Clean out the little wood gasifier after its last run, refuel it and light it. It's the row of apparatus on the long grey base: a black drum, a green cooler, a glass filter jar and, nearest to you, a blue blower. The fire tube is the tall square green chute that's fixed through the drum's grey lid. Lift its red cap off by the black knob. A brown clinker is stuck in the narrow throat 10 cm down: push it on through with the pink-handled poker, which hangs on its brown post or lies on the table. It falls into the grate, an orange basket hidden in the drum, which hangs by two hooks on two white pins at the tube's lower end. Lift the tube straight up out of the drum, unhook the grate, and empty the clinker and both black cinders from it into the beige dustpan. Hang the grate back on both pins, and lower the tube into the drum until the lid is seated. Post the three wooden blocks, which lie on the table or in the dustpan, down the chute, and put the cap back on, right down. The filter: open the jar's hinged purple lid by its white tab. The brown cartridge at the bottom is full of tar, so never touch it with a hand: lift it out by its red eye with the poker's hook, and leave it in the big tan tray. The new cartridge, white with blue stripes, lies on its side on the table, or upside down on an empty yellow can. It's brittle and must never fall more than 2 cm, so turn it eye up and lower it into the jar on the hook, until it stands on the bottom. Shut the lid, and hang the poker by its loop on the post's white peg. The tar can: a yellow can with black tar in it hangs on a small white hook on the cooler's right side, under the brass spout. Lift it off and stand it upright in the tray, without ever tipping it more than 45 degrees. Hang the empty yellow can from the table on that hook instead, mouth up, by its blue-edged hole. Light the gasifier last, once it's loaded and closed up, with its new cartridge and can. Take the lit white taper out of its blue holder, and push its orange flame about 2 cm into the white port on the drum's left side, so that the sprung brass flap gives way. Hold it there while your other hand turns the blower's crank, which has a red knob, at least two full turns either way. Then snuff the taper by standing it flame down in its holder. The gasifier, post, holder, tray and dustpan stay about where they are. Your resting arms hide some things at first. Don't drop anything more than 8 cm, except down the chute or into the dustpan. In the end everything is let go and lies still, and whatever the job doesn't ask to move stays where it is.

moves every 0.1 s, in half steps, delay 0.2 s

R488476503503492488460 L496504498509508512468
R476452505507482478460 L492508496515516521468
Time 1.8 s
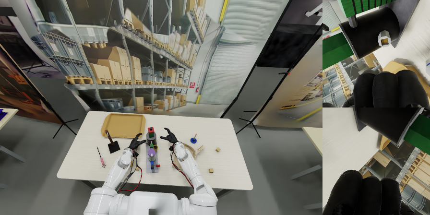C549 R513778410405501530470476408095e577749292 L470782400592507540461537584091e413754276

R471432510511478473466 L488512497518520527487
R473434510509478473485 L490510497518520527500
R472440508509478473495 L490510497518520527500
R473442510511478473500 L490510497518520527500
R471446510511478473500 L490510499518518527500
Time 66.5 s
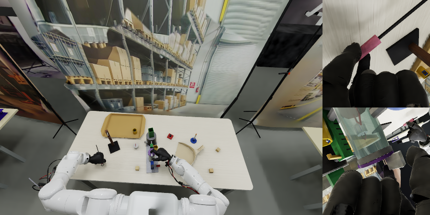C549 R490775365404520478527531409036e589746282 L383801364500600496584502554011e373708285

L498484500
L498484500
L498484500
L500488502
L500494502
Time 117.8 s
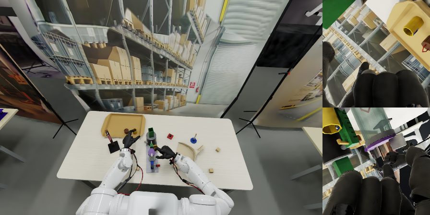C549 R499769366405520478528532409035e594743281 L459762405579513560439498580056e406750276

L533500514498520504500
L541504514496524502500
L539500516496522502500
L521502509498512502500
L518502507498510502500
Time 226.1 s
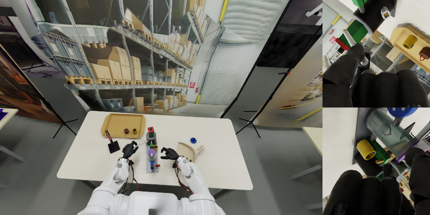C549 R510780366403525499498488401034e587749261 L460765381582524552447498584005e401745256

R500558466507490484500 L465522520487496519500
R500554468505492484500 L469524520489496517500
R500552468509492483500 L471528520489498519500
R500550468507492486500 L473524518489498517500
R501538474503494490500 L481516513493498512500
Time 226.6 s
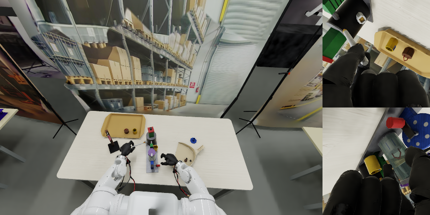C549 R511791360408539496504498400034e588748259 L453772384575543550445500584005e397743260

R501520486500496494500 L493516514494498508500
R500510492 L501518514496500506500
R500506496 L505514514496500504500
R500504496 L505512512496500504500
R500504496 L505508512
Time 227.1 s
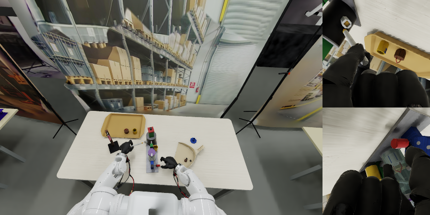C549 R511797357411545494507500400034e589747258 L450778387571553547444500583005e396743265

R500504496 L503510512498498502500
R500504496 L503510510498498504500
R500504496 L505508510
L502504506
hold
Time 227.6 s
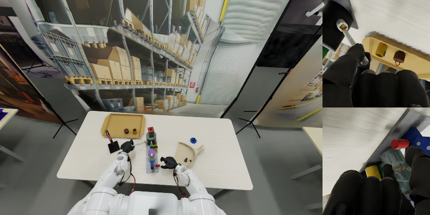C549 R511797356411545494507500400034e589747258 L451780390569555547444500583005e398745268

hold
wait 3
R488510497 L502504506
R476522495 L505508510502502498500
R470524496 L509508510
R474520499 L508508508
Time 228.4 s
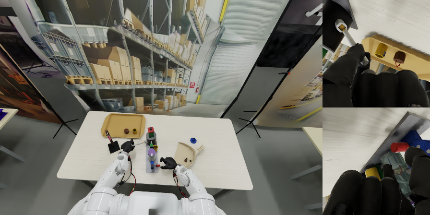C549 R510799356411546493508500400034e588748258 L451781391569555547444500583005e398745269

R478518501 L512506507
R480516503 L510506507
R486508503 L506504504
R494502502 L508504506
R498498504 L510506507
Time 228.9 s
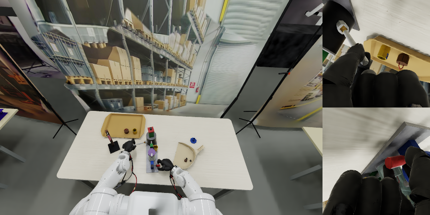C549 R504805355411546493508499400034e584750259 L454783392570555547445500583005e400747271

R498498504 L510506507
R498498504 L510506507
L512506507
L512506507
L506504504
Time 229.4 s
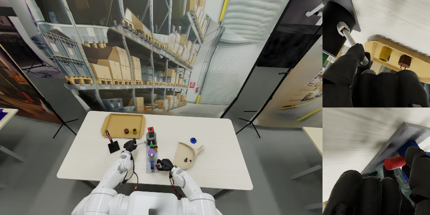C549 R504805355411545493508499400034e584751259 L456785394570555547445500583005e402748272

hold
hold
hold
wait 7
R500500500500500500476
R500500500500500500476
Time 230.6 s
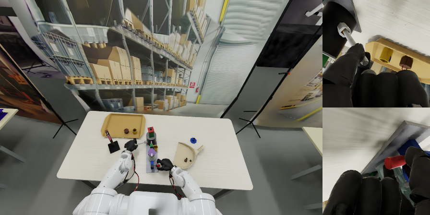C549 R504805355411545493508500400034e584751259 L457785395570555547444500583005e403749273

R500500500500500500490
hold
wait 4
R501498510
R499496520
R499490524
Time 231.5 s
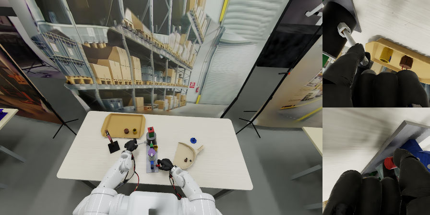C549 R503805356411545493508500400014e584751260 L457785395570555547444500583005e403749273

R499486524
R499480520
R499476520
R499472514
R501468512
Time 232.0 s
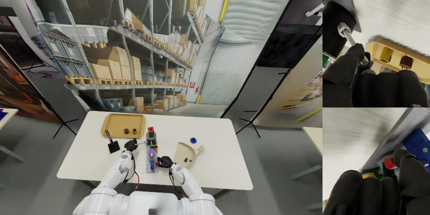C549 R503802360411546493508499400014e583751262 L457785395570555547444500583005e403749273

R500468502
R500470498
R502474492
R501474486
R501478482
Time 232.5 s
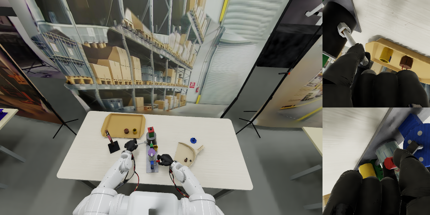C549 R503796361411546493508500400014e584751263 L457785395570555547444500583005e403749273

R503482478
R503486476
R503490474
R503498474
R503502474
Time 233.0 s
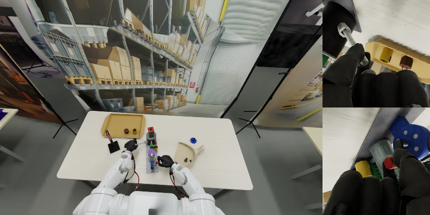C549 R503792356411546493508500400014e587749259 L457785395570555547444500583005e403749273

R503508474
R503512476
R503516478
R503522480
R501526486
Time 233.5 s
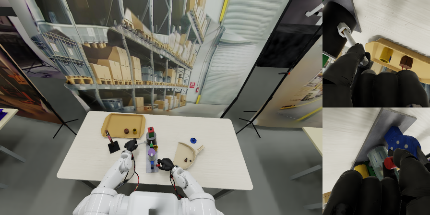C549 R504793351411545494507500400014e588747255 L457785395570555547444500583005e403749273

R501530488
R502528496
R500526502
R500526508
R499524512
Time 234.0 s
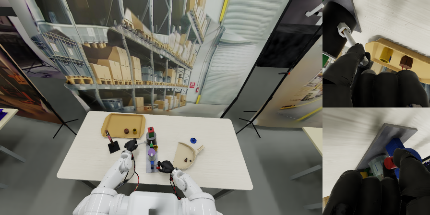C549 R504800349411545493508500400014e587748254 L457785395570555547444500583005e403749273

R499520518
R499516520
R499510524
R499506526
R499500526
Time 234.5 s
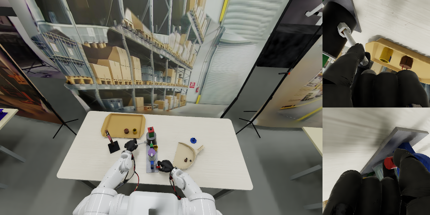C549 R504804352411545493508500400014e585750257 L457785395570555547444500583005e403749273

R500496528
R497490526
R497486524
R499480520
R499476518
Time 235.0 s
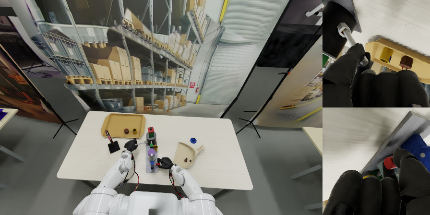C549 R503804358411546493508499400014e583751262 L457785395570555547444500583005e403749273

R499472514
R499466512
R500468504
R500470498
R502472492
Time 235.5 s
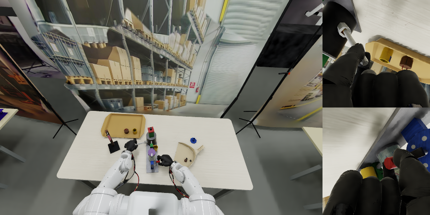C549 R503798362411546493507499400014e584751263 L457785395570555547444500583005e403749273

R501474486
R501478482
R501482480
R503486476
R503490474
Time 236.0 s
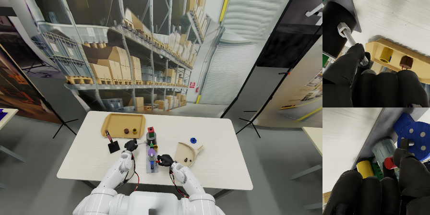C549 R503793359411546493507500400014e586749261 L457785395570555547444500583005e403749273

R502496472
R503502474
R503508474
R503512476
R503518478
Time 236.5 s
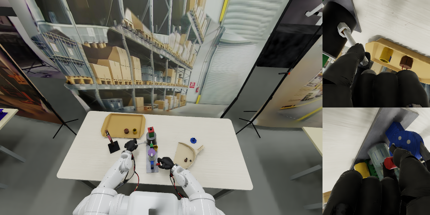C549 R504792353411545493507500400014e589748256 L457785395570555547444500583005e403749273

R503522480
R501526484
R501530488
R500530496
R500528502
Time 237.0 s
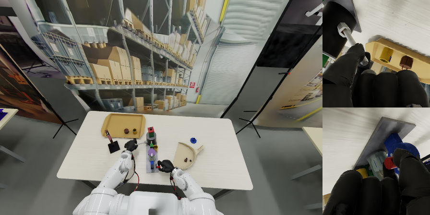C549 R504796349411545493508500400014e589747254 L457785395570555547444500583005e403749273

R500524508
R499522512
R499520518
R499516522
R499510524
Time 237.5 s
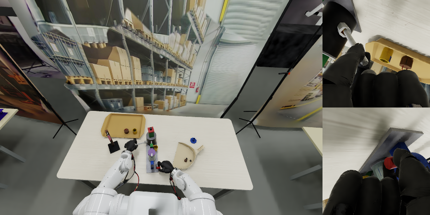C549 R504802350411545493507500400014e587749256 L457785395570555547444500583005e403749273

R499506526
R497500526
R497496526
R499490526
R499486524
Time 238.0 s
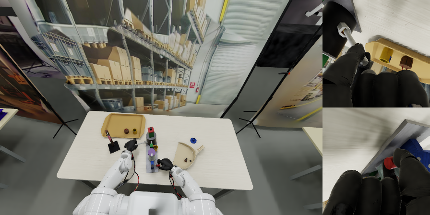C549 R503804356411546493507500400014e584750260 L457785395570555547444500583005e403749273

R499480520
R499476518
R499472514
R499468512
R500480504
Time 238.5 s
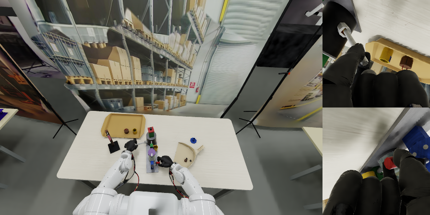C549 R503801361411546493507499400014e584751263 L457785395570555547444500583005e403749273

R500490502
R500496500
R500496500
R500496500
R500496500
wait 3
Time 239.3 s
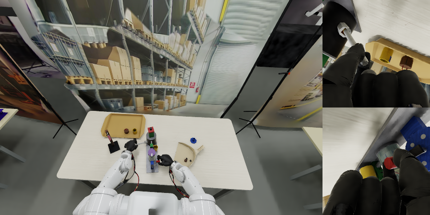C549 R503798362411546493508500400014e584751264 L457785395570555547444500583005e403748273

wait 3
R500500500500500500515 L490492493
R500500500500500500515 L477484485
R520482503500500500507 L463476478
R538464504 L456472470
R548450505 L468468470506508506500
R544444501 L482468473511514509500
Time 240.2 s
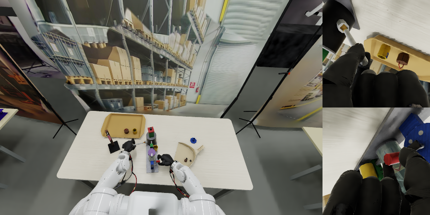C549 R506794362411545493507500400024e587749263 L451781391570554547444500583005e398745269

R532456502 L491478482510512507500
R530456502 L501482488510512507500
R532446500 L511482487515516509500
R534440504 L515482489515518509500
R524438507500494492500 L515488489513518509500
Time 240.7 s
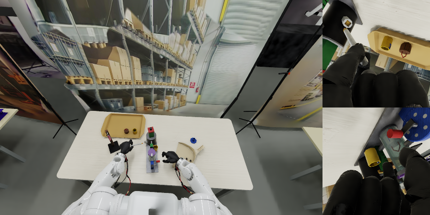C549 R514782362411545493508499400024e594745262 L450774387572554544454488588005e392740265

R516434507499490486500 L515484489515518511500
R513424515501488484500 L515486489515516511500
R503424516499486482500 L515486489515518509500
R495422518501486480500 L517484489515520509500
R487424519501486482500 L514486491515516511500
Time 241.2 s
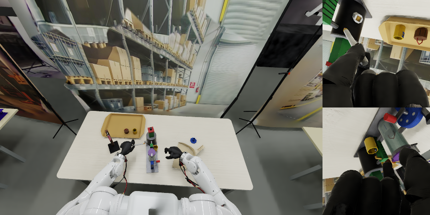C549 R518766363416552485515496401024e600739268 L455769384574554540470472591005e388736266

R471432518499484482500 L516484491517516511500
R457438520499482482500 L516482491517518509500
R451442519501484484500 L514484493515518509500
R445452519501486484500 L514484493515518511500
R437460520499486484500 L514482493515518511500
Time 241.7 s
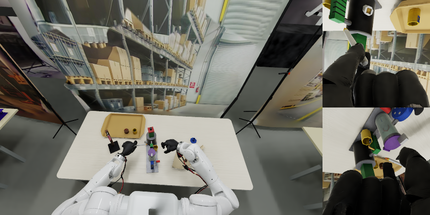C549 R512750366429565472528489404024e598737286 L459765382576555536488458590005e385732268

R433462518497486486500 L514482493515516509500
R459474512500492492500 L518478491519520511500
R484490507 L521476489523524515500
R500502504 L522476491525526515500
L524476491523526515500
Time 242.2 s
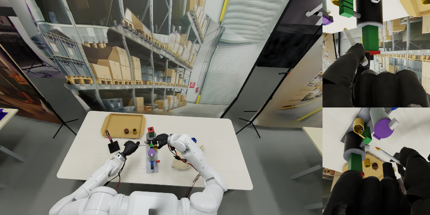C549 R500742370439572465536485408024e589735304 L465759379576557530511442581005e383729271

L522478491523526515500
L523478489523526515500
L522482491523526515500
L522482491523526513500
L522484493523526513500
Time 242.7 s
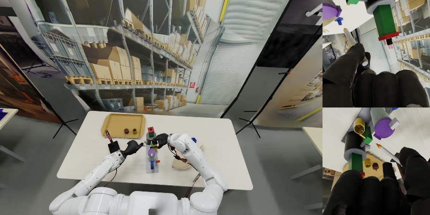C549 R500742370439572465535485408024e589734304 L471754375575561525535431564005e382728276

L524486491525526515500
L524486493525524515500
L526486491523526513500
L526486491523526513500
L526486493523526513500
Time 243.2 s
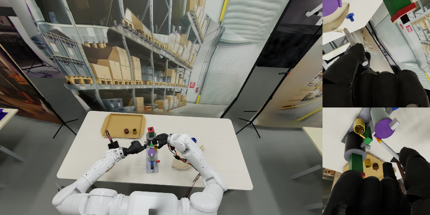C549 R500742370439572465535485408024e589734304 L478750371572566520558426534005e383728284

L526486491523526513500
L526486493525526513500
L526486493525526513500
L526486491523526513500
L524486491521524513500
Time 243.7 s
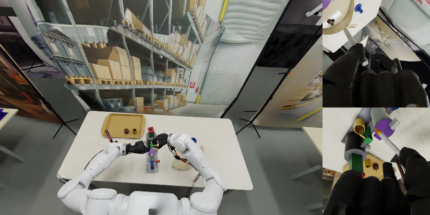C549 R500742370440572465535485408024e589734305 L484748368569570517571430505005e385728292

L520488495519520511500
L516490497514516507500
L510494497506508504500
L508494498506506504500
L510496495510510505500
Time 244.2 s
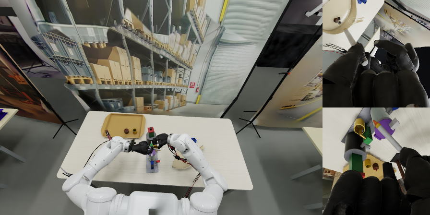C549 R500742370440572465535485408024e589734305 L490745366565574516576437481005e388727300

L514492495512514505500
L512492495510512505500
L508494498508508506500
L504498500504504502500
hold
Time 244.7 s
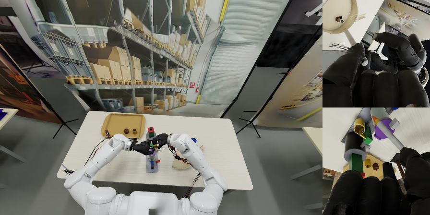C549 R500742370440572465535485408024e589734304 L492744365563576517576443470005e389726303

hold
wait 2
R498514492506506500500
R497526486512514499500
R497526478508510500500
R495522482
